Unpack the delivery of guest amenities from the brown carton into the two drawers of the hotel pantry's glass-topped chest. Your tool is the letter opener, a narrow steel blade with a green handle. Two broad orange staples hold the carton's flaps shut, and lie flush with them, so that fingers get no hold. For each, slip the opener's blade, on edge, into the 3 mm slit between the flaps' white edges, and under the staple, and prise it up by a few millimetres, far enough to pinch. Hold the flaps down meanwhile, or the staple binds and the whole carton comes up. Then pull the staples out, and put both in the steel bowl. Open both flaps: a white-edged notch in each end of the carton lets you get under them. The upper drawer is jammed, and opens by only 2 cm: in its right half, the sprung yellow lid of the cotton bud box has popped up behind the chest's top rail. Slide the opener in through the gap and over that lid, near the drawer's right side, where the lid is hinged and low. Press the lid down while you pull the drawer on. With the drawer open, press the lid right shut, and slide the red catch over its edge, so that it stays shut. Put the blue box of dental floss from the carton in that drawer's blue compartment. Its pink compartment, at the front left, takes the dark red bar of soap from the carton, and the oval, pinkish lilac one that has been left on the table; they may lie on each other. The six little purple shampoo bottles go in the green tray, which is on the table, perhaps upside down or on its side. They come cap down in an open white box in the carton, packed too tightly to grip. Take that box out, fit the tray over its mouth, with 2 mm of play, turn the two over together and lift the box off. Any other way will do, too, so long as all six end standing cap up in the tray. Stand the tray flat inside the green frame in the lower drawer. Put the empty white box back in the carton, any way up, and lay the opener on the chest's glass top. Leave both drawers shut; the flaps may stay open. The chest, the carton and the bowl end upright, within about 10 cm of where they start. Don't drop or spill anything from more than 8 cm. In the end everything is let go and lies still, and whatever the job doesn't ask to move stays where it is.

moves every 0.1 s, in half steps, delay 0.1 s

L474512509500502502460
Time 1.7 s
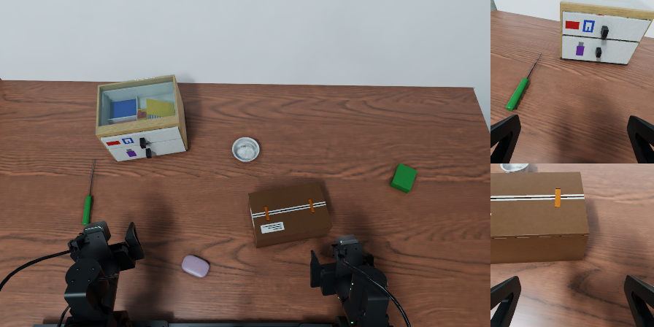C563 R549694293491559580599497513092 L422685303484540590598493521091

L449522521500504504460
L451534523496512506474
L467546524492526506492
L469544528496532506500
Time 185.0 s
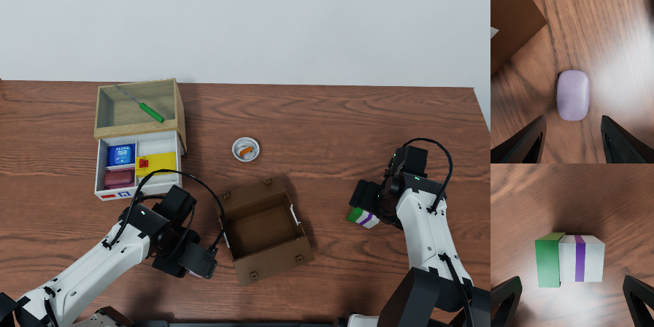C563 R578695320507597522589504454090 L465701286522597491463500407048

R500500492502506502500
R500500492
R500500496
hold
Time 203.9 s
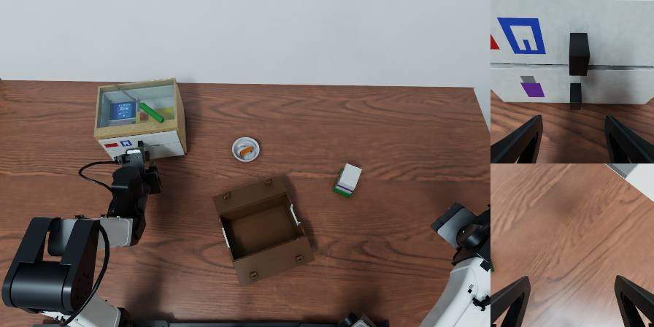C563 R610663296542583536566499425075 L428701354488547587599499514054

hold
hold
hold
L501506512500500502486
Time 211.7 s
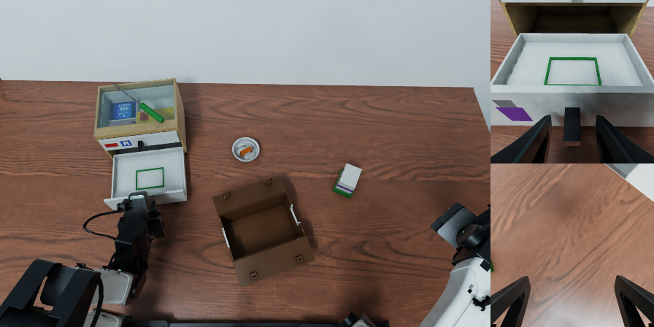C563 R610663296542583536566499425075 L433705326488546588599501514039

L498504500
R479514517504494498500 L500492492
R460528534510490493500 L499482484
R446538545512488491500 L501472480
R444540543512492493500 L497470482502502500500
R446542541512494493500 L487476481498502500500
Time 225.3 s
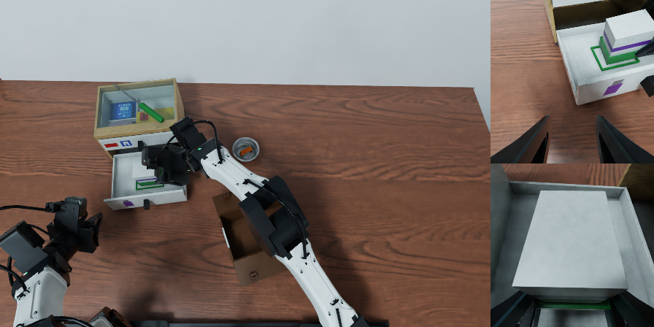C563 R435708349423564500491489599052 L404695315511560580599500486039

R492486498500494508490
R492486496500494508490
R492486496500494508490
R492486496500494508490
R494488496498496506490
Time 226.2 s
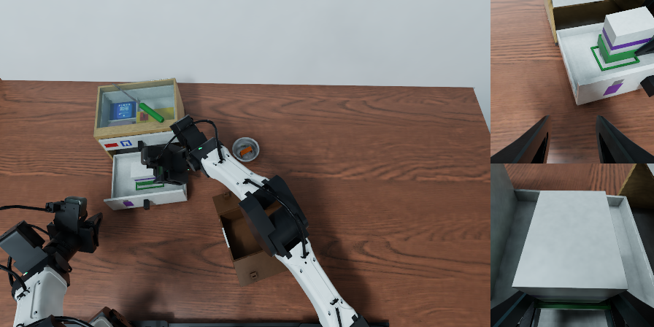C563 R434707349420561497488489599052 L404695315511560580599500486039

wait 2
R498506500502500498490
R498510502502498498490
R496514502502496496490
R496516500500496496490
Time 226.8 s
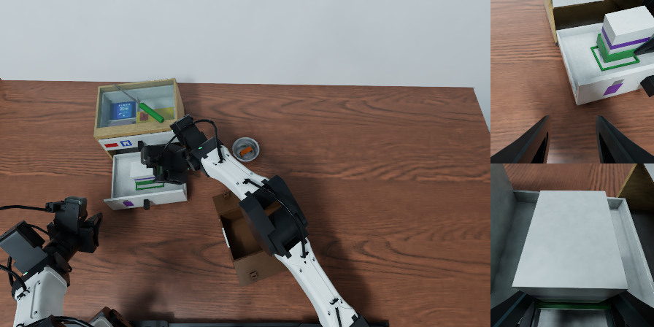C563 R433707350420560497488488599052 L404695315511560580599500486039

R498514498
R500508496
R502504496
R502502494
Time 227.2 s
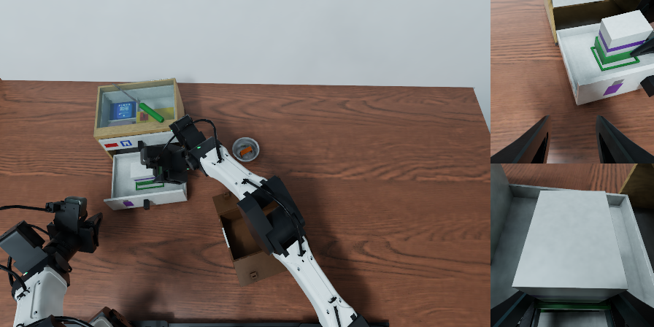C563 R433709350421561497487488598052 L404695315511560580599500486039

R502502494
R502502494
R500502492
R498502492
R495500490
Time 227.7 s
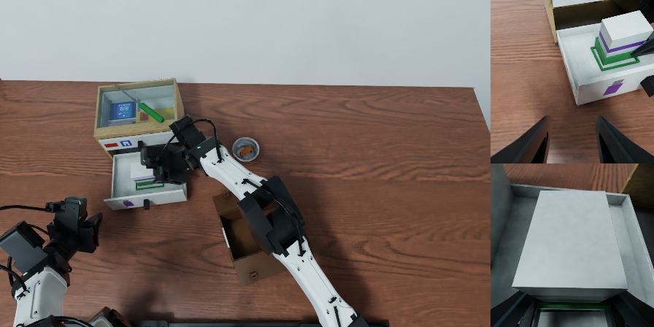C563 R433709350421561496486488598052 L404695315511560580599500486039

R493500486
R493500486
R495500486
R493500484
R493500482
R493502484494500500490
R497506486488500503490
R499508490484500507490
R500510492480500509490
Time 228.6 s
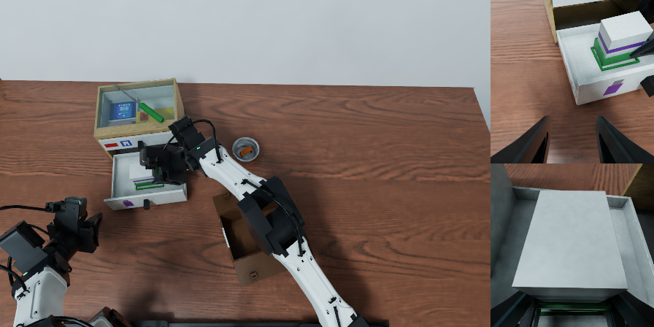C563 R432708349420560495486489598052 L404695315511560580599500486039

R498516492478500509490
R500516494476500509490
R498506498482500509490
R498504498488502505490
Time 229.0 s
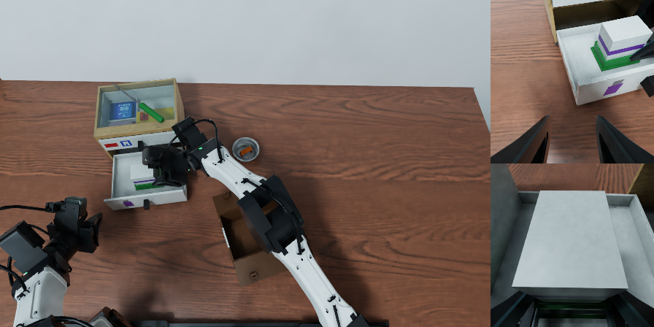C563 R432710348418556490485496599052 L404695315511560580599500486039

R496502496492502502490
R496502496
R498502496
R498502496
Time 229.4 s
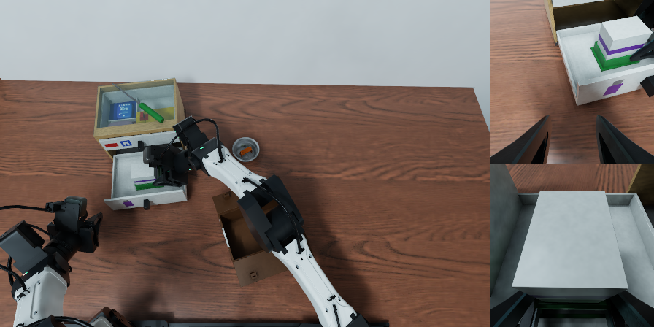C563 R432710349417555489486499599052 L404695315511560580599500486039

R498502496
R498502496
R498502496
hold
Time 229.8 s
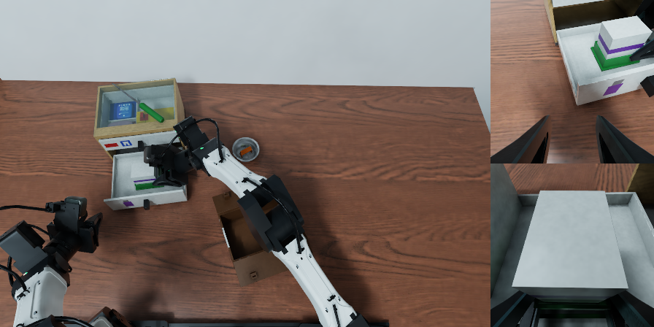C563 R432710349417554488487501599052 L404695315511560580599500486039

hold
hold
hold
R500502498500498500514
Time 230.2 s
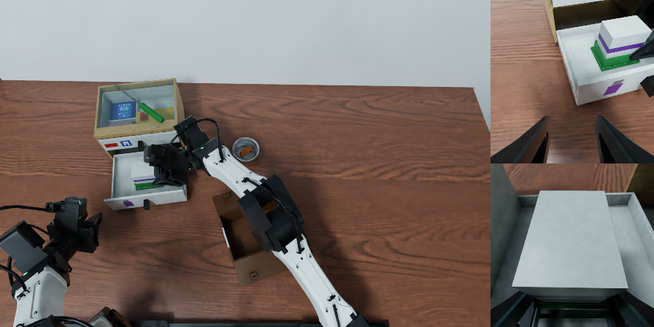C563 R432710349417554488487501599052 L404695315511560580599500486039

R500502498500498500511
R500502498500500500509
R502506502
R504510504
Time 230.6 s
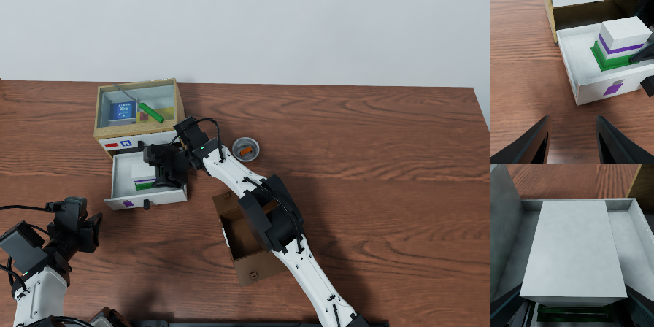C563 R432709349416552487485501599062 L404695315511560580599500486039

R506510502
R500498502
R496484502500504498500
R490468503
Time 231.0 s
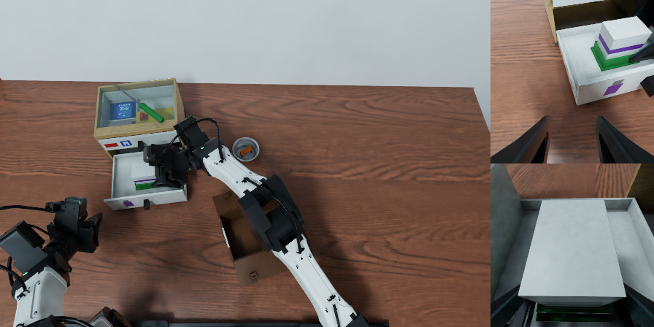C563 R432709349416553487486501599062 L404695315511560580599500486039

R484454503500506502500
R478440503502506504500
R476428505504506506500
R478426509506504506500
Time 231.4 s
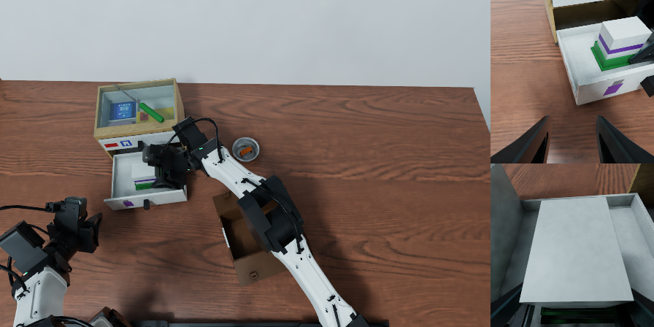C563 R431709348416553487488505599062 L404695315511560580599500486039

R485430511508502506500
R487438511510502505500
R490450507508502506500
R490452507508502506500
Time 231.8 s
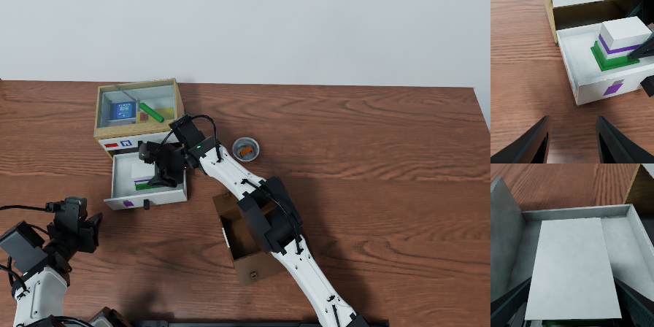C563 R430707348416553488489505599062 L404695315511560580599500486039

R492452506508502506500
R492452506508502506500
R492456504508500506500
R496472502506500504500
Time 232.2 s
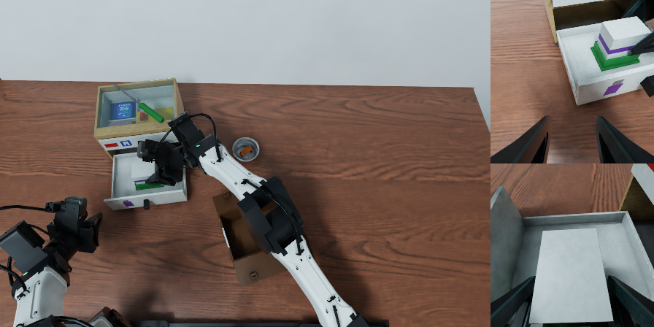C563 R429703349415552489489503599062 L404695315511560580599500486039

R498492502
R500506500
R502510500
R502510500
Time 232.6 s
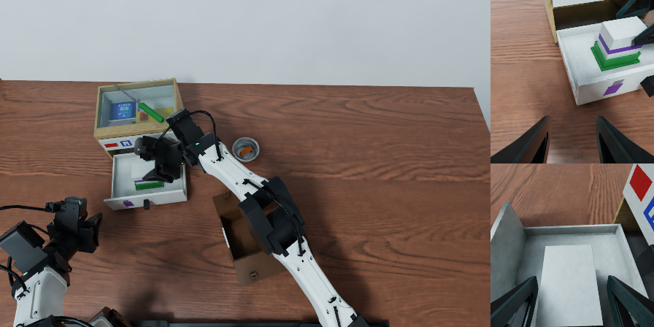C563 R429699349414551491489500599062 L404695315511560580599500486039

R502510500
R502510498
R502510498
R502510498
R502510498
R502510498
R502514496498498498500
R500520494498496498500
R500520494
R500518494
R500520494
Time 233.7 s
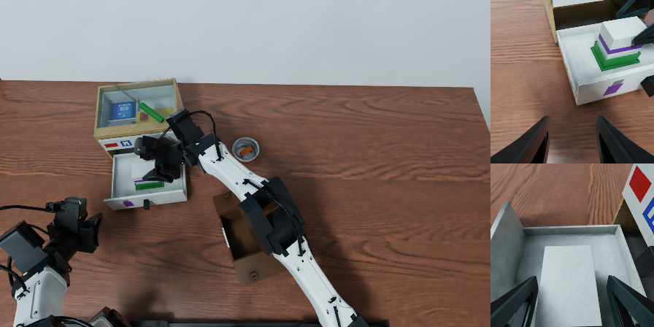C563 R429699349414551491489499599062 L404695315511560580599500486039

R500520494
R500518494
R500520494
R500518494
R500516496
R500516496
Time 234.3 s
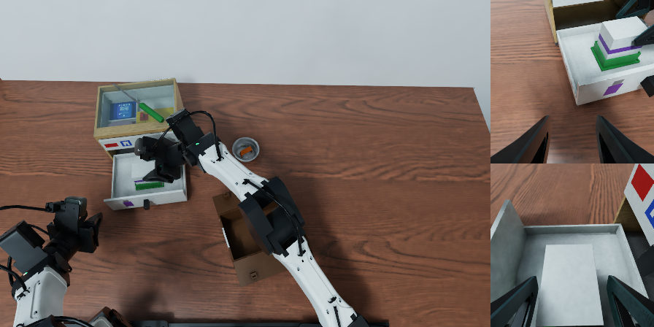C563 R429700349415551490489500599062 L404695315511560580599500486039

R498512498
R498504500
R498496500
R498492502
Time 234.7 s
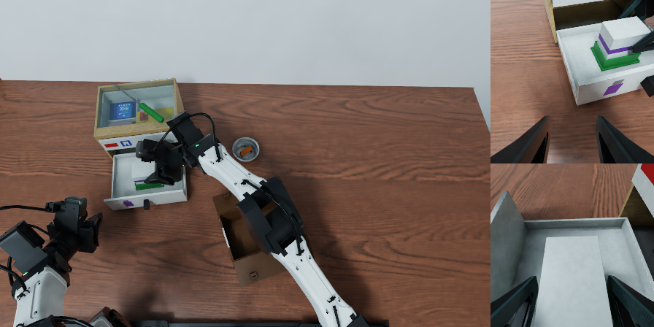C563 R429703348415552489488501599062 L404695315511560580599500486039

R498492502
R500494502
R500496502
hold
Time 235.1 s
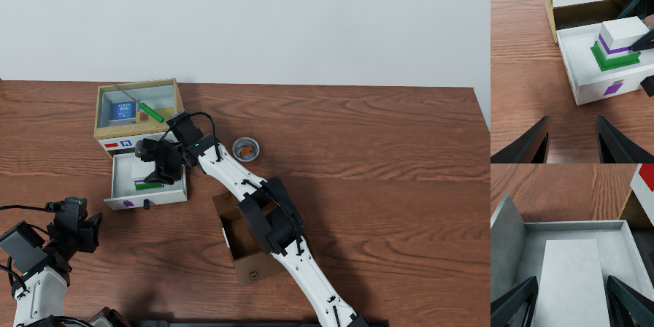C563 R429702348415551489488501599062 L404695315511560580599500486039

hold
R500498500500500500495
R500498500500500500495
R500498500500500500492
R500498500500500500492
R500498500500500500492
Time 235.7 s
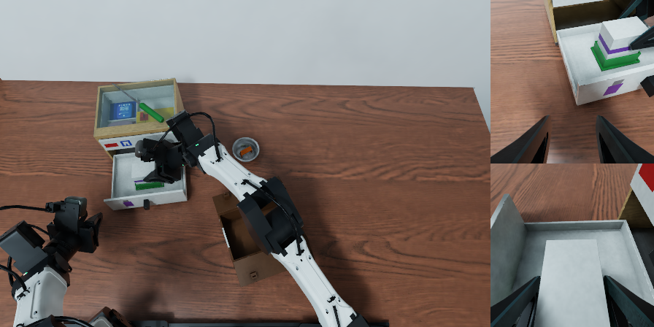C563 R429702348415551489488501599053 L404695315511560580599500486039

R500498500500500500492
R500498502500500500492
R500500500500500500492
R500500500502500500492
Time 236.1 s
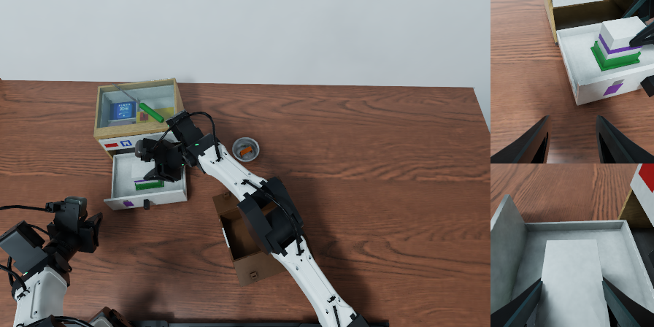C563 R429701348415552489488501599044 L404695315511560580599500486039

R500502500500500500495
R500502500500500500495
R500494500500500500506
R500486500
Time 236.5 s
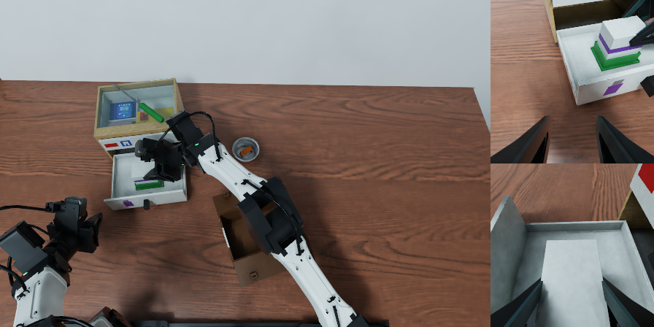C563 R429701348415552489488501599044 L404695315511560580599500486039

R500478500
R500470502
R498462502
R498454502
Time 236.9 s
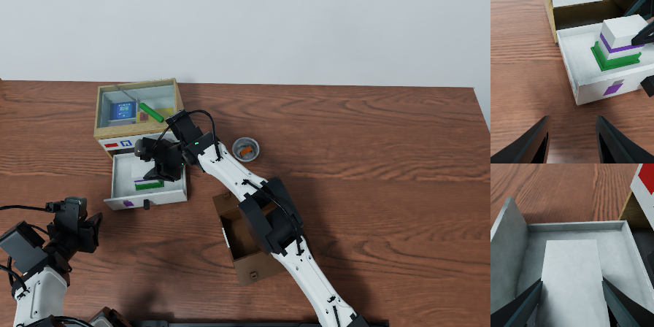C563 R429700348416552488488502599044 L404695315511560580599500486039

R498448504
R498442502
R498438504
R498438502
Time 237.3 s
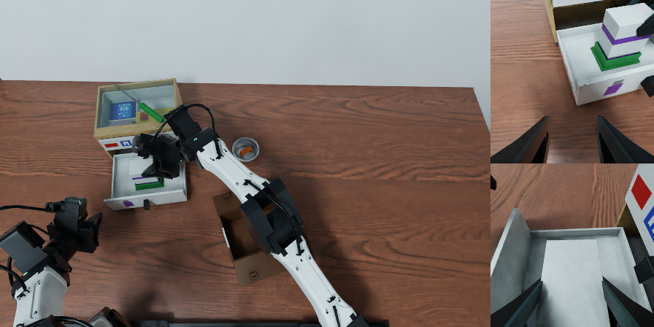C563 R429696348416553488488503599044 L404695315511560580599500486039

R498432502506500504500
R498434502
R501426486
R503418474506500504500
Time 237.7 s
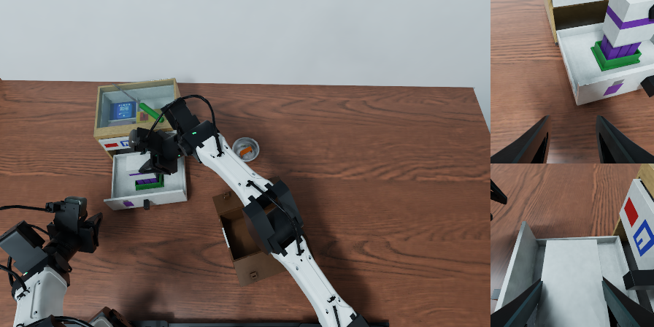C563 R429689348416553488488503599044 L404695315511560580599500486039

R530424456504498498500
R549412449508498498500
R558414455512498497500
R568428462514496495500
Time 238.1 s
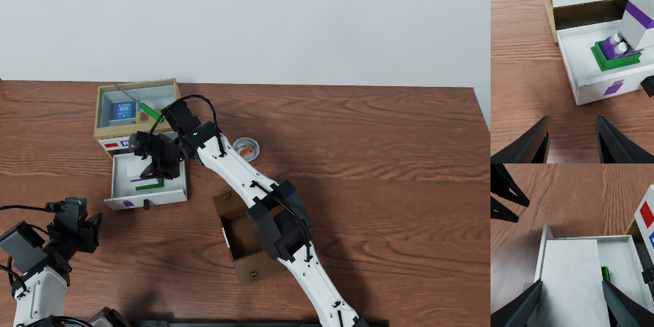C563 R433684341418555485486506599044 L404695315511560580599500486039

R576450464514496493500
R588468463511496489500
R573474478510498491500
R575470480512498491500
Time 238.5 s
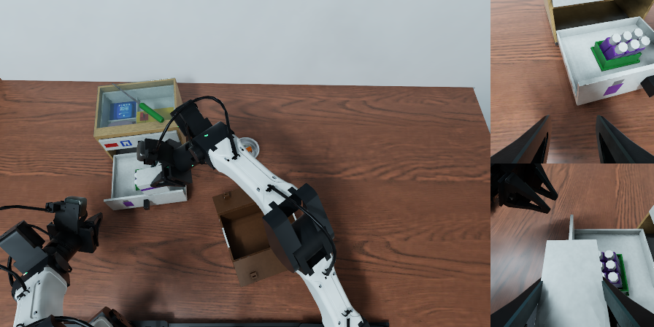C563 R443679333421559483482504598044 L404695315511560580599500486039

R579470472512496491500
R590470463511496489500
R573466476514496493500
R573468476514496493500
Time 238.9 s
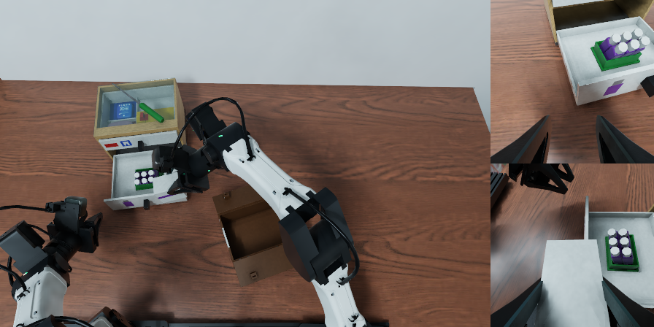C563 R452678328425564481480505598044 L404695315511560580599500486039

R578474470512496491500
R592480461509496487500
R573478474512496491500
R573476474514496491500
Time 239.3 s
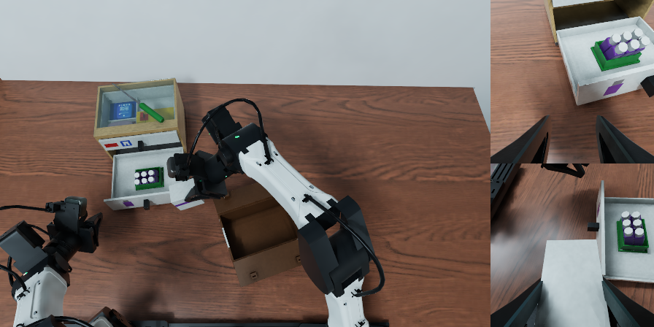C563 R464676322430569480477504597044 L404695315511560580599500486039

R578482466511494489500
R592484459509494487500
R573482472512496491500
R572484470512496491500
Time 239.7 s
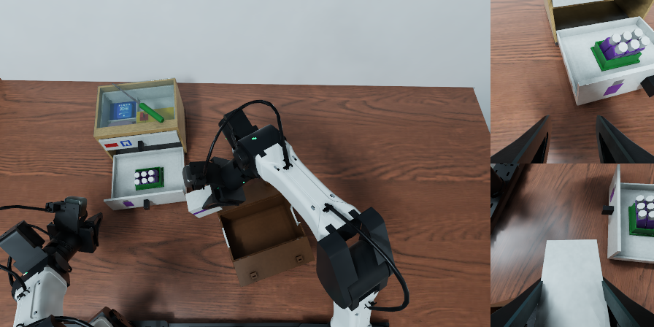C563 R475674317434573480474503596044 L404695315511560580599500486039

R580488462509494489500
R592490455509494485500
R572488470511496489500
R570502470511494489500
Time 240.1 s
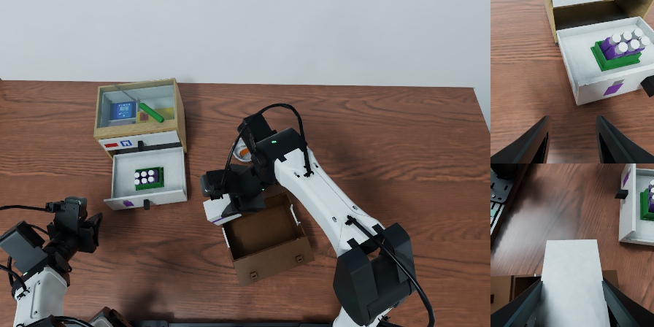C563 R486672312439577480471502596044 L404695315511560580599500486039

R576518464507494488500
R586528457505494486500
R560544471507496490500
R537560482506496494500
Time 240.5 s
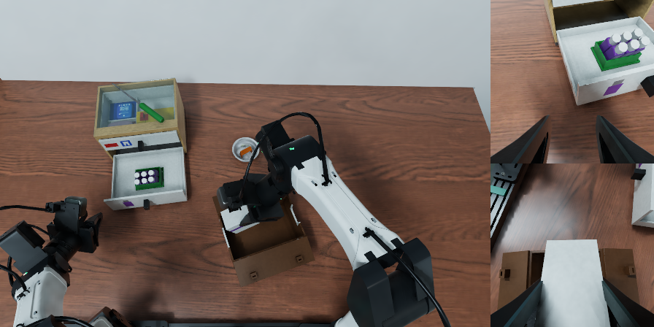C563 R495675307444580480469502595044 L404695315511560580599500486039

R521564489
R517560489
R516556491
R516558491
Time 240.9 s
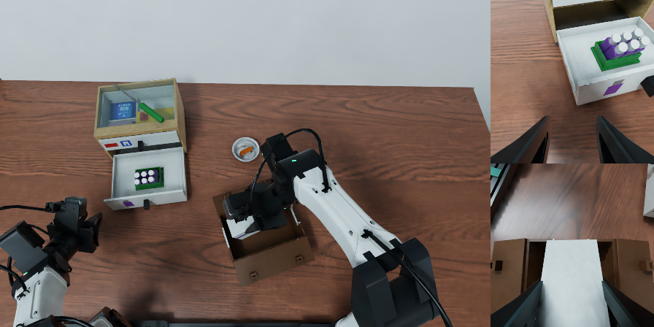C563 R497683306445581481466499594044 L404695315511560580599500486039

R516562491496504496500
R518566491496504494500
R517562489494504494500
R517554489494504494500
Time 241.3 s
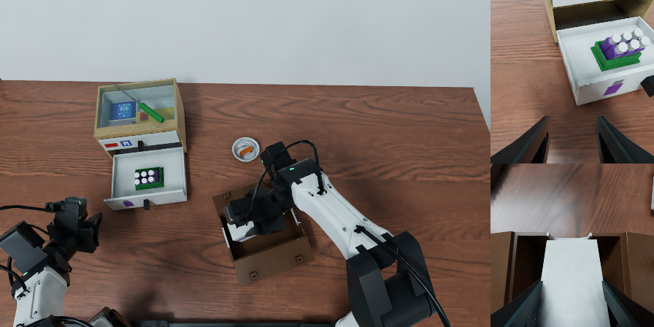C563 R497691306444581482466498594044 L404695315511560580599500486039

R515548489494504494500
R516536491494504496500
R516532491494504496500
R516532491496504496500
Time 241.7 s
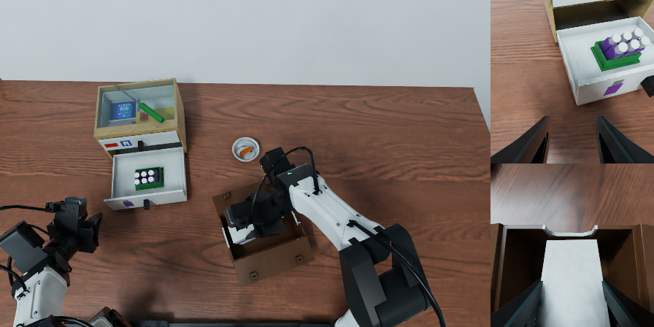C563 R497697306444581482466498594044 L404695315511560580599500486039

R515532489496502496500
R515534489494502494500
R515534489494502496500
R515532489496504496500
